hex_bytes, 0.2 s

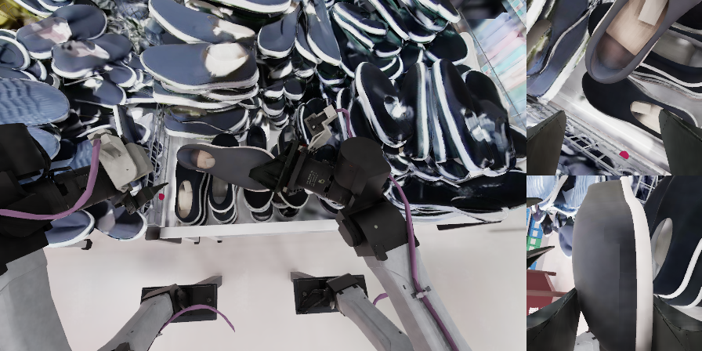R 3 425 168, -83 26 50, 45 83 32, 44. L -205 402 165, 61 52 59, 49 34 -80, 71. Camera 764, 2 94 35, 100 -3 0

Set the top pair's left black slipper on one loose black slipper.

77187972C7E8A498CDB0A78B81E83093B6F666B2BF
